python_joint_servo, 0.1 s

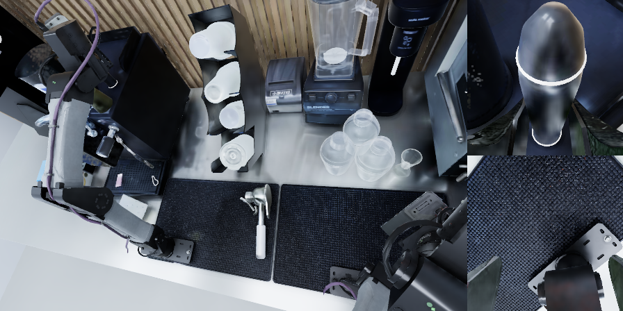R joints -32 39 66 -83 3 13, 94 -370 237, 44 -34 -83, -69 -71 -8, 87. L joints 2 101 121 -39 -49 -13, 446 445 430, 60 77 -22, 78 -62 -4, 32. Camera 7 -201 810, 38 36 -85, 18 -93 -32
right.servo_j([-0.559, 0.680, 1.148, -1.455, 0.048, 0.219])
right.gripper.move(0.087)
left.servo_j([0.028, 1.761, 2.104, -0.685, -0.856, -0.224])
left.gripper.move(0.032)

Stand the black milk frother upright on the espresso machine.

left.servo_j([0.028, 1.719, 2.047, -0.623, -0.857, -0.218])
left.gripper.move(0.016)
